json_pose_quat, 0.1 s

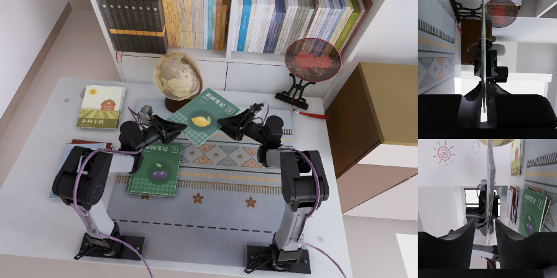R 419 -60 191, 48 88 0, -1 0 -100, 31. L 396 77 186, 66 -75 -1, 3 1 100, 4. Camera -100 -35 966, 50 2 -87, 7 -100 2
{"right": {"position": [0.419, -0.060, 0.191], "rotation": [0.686, -0.685, 0.178, -0.169], "gripper": 0.031}, "left": {"position": [0.396, 0.077, 0.186], "rotation": [0.662, 0.662, 0.260, 0.237], "gripper": 0.004}}

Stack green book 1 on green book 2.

{"right": {"position": [0.434, -0.058, 0.187], "rotation": [0.685, -0.682, 0.191, -0.172], "gripper": 0.010}, "left": {"gripper": 0.000}}
